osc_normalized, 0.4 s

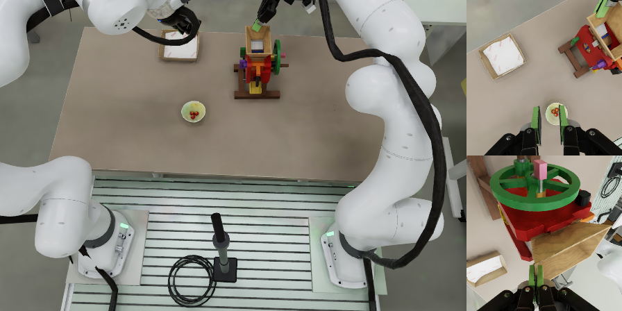R 590 -68 229, -43 47 -77, -89 -5 46, 4. L 470 128 332, 33 -20 -92, -41 -91 5, 28. Camera -204 -17 1076, 38 0 -92, 4 -100 1

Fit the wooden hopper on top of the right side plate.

[0.002, 0.005, -0.006, -0.004, 0.003, -0.009, 0.56, -0.099, 0.056, -0.262, -0.042, 0.071, 0.121, 0.39]
